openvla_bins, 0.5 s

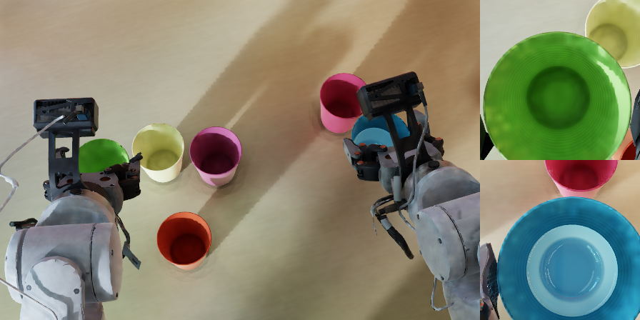R 182 -34 922, -24 -45 86, 95 -30 11, 85. L -180 6 903, -5 -40 92, 100 -6 2, 83. Camera 1037, 0 -35 -94

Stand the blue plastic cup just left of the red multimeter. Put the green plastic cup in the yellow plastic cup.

138 117 133 128 128 129 139 141 114 134 128 130 134 139
